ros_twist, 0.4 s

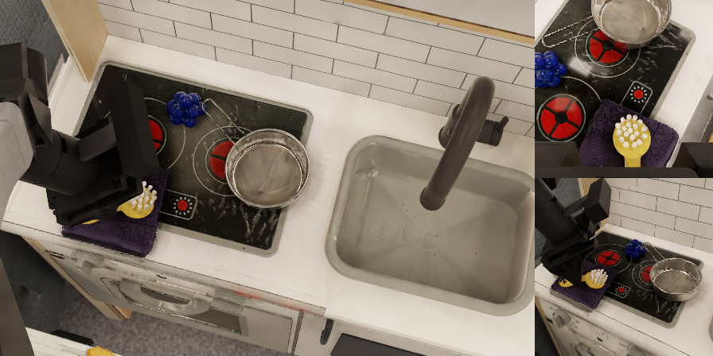R 306 93 98, 22 -42 -88, -87 -50 2, 31. Camera 84 -164 916, 34 10 -93, 27 -96 0

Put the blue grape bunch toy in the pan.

twist: {linear: {x: 0.010, y: -0.004, z: 0.066}, angular: {x: -0.02, y: 0.00, z: 0.03}}
gripper: {position: 0.031}
